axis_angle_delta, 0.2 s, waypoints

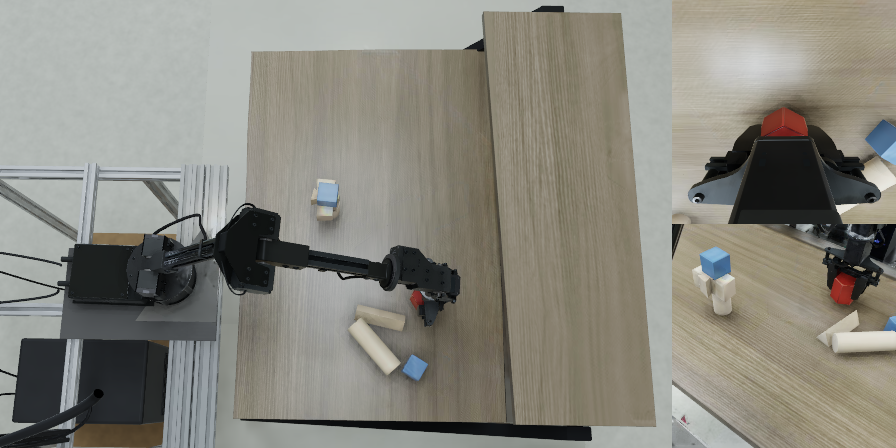R 415 -21 36, 0 -1 -100, 2 -100 1, 40. Camera 283 -190 1198, -1 24 -97, 100 4 0

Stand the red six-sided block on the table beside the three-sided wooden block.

position: 0.2 -0.3 -0.4; rotation: 0.68 -0.07 -0.73 0.1; gripper: 3.3
